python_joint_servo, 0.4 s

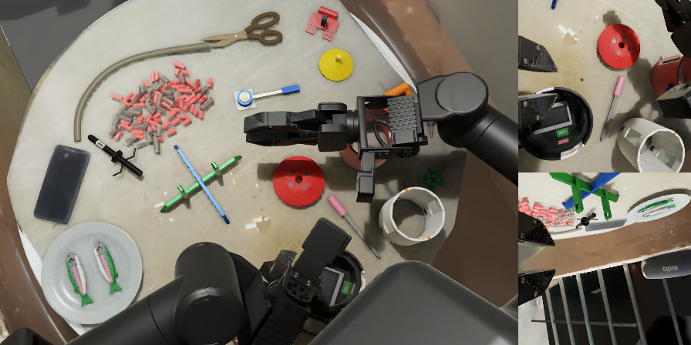R joints 11 -34 5 -88 64 -48 -14, 399 -131 148, 60 79 -9, 19 -4 98, 30. L joints -54 27 -89 -128 110 62 69, 176 -58 121, 14 -35 -93, -94 -33 -2, 29. Camera 182 20 1005, 17 -13 -98, -61 -79 0
right.servo_j([0.187, -0.594, 0.086, -1.533, 1.114, -0.841, -0.236])
right.gripper.move(0.030)
left.servo_j([-0.940, 0.469, -1.556, -2.239, 1.928, 1.077, 1.196])
left.gripper.move(0.029)

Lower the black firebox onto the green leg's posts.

left.servo_j([-0.972, 0.424, -1.569, -2.198, 1.988, 1.110, 1.194])
